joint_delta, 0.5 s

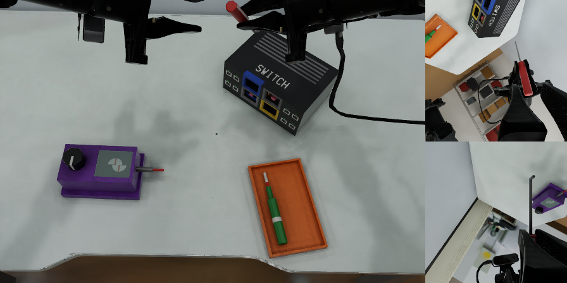R joints 12 111 -73 75 49 33, 418 -54 302, 27 78 -56, -87 -6 -49, 14. L joints -19 102 -69 -72 43 -37, 382 23 346, 28 -80 -53, 82 -8 56, 32. Camera 1 0 707, 48 -1 -88, 0 -100 1

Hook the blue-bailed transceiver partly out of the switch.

R494543496580533435486 L517526487437546506501
